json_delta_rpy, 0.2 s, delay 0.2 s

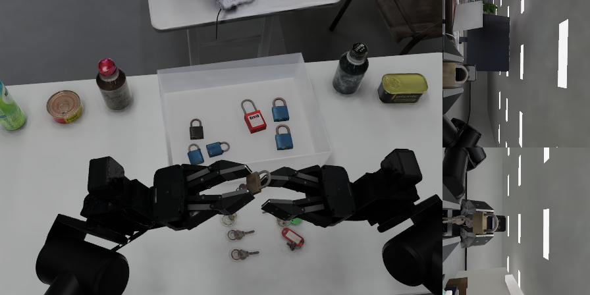R 385 -46 275, 2 94 34, 100 -2 1, 31. L 386 1 316, -4 -93 37, -100 4 -1, 29. Camera 142 55 870, 48 -5 -88, -11 -99 0

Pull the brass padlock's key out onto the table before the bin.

{"right": {"position": {"x": -0.6, "y": 5.1, "z": 11.9}, "rotation": {"roll": 3.4, "pitch": -0.3, "yaw": 0.2}}, "left": {"position": {"x": -0.1, "y": -1.7, "z": 8.3}, "rotation": {"roll": -3.2, "pitch": -0.1, "yaw": -0.2}, "grip": 0.17}}
